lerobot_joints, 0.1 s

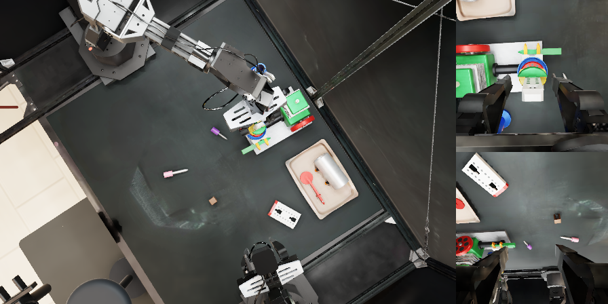R joints -4 -52 52 -7 55 8, 43 -246 195, 11 56 -82, -99 17 -2, 58. L joints 27 19 -13 -5 74 -143, 211 10 172, -2 -24 -97, -99 11 -1, 52. Camera 92 -31 1059, 2 3 -100, 84 -55 0
{"right_j1.pos": -3.6, "right_j2.pos": -51.8, "right_j3.pos": 52.4, "right_j4.pos": -7.1, "right_j5.pos": 55.1, "right_j6.pos": 7.6, "right_grip.pos": 86, "left_j1.pos": 27.3, "left_j2.pos": 18.9, "left_j3.pos": -13.3, "left_j4.pos": -5.3, "left_j5.pos": 74.1, "left_j6.pos": -143.5, "left_grip.pos": 77}

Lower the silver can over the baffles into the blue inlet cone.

{"right_j1.pos": -4.2, "right_j2.pos": -51.2, "right_j3.pos": 52.0, "right_j4.pos": -7.1, "right_j5.pos": 55.2, "right_j6.pos": 7.0, "right_grip.pos": 87, "left_j1.pos": 27.2, "left_j2.pos": 18.5, "left_j3.pos": -13.1, "left_j4.pos": -5.6, "left_j5.pos": 73.8, "left_j6.pos": -143.5, "left_grip.pos": 79}
